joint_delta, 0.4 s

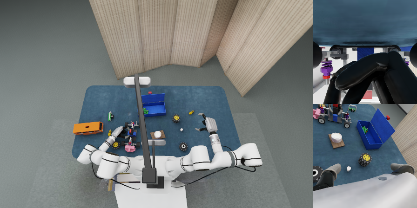R joints 2 -61 2 -112 -87 83 3, 308 -322 244, 42 72 -55, 90 -27 34, 98, tips -5 66 147, -11 154 152, -14 79 81, -30 80 71, -46 83 61. L joints -19 -100 13 -44 98 74 -55, 293 228 44, -8 -94 -32, 100 -9 0, 29, tips 0 90 124, 20 119 148, 18 80 81, 34 81 71, 54 79 71. Camera -100 -13 1288, 48 0 -88, -2 -100 -1

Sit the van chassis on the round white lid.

L483576490364488486560471i500500500
